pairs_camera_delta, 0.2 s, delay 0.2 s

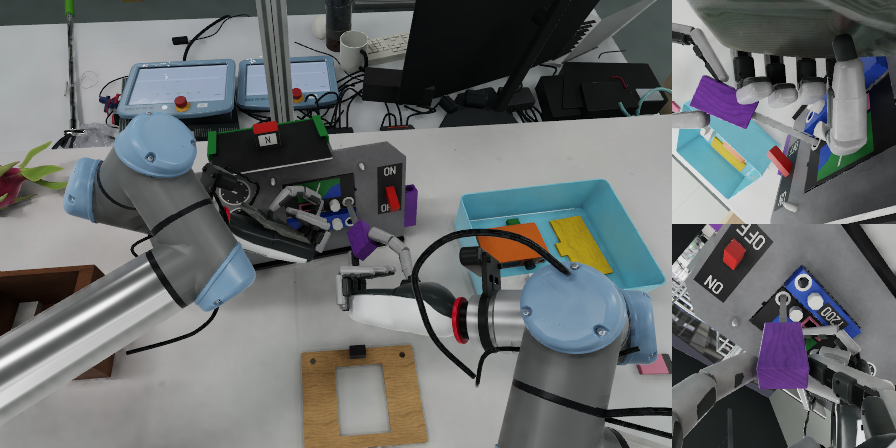R 46 38 714, -32 -66 68, -66 67 34, 36, tips -6 79 237, -4 136 227, -24 81 150, -42 83 144, -64 89 139. L -34 -49 800, 61 -59 53, 29 79 54, 0, tips 8 114 218, 3 129 218, 19 91 151, 38 92 152, 53 88 141. Camera 794, 1 -53 -85

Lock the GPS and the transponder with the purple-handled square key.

R: position x=+2 y=+3 z=+1 rotation rx=-3.7 ry=-11.8 rz=+15.1 grip=-36 thumb thumb_x=+0 thumb_y=-1 thumb_z=+0 index index_x=+0 index_y=+0 index_z=+0 | L: position x=+0 y=+0 z=+0 thumb thumb_x=+0 thumb_y=+0 thumb_z=+0 index index_x=+0 index_y=+0 index_z=+0 middle middle_x=+0 middle_y=+0 middle_z=+0
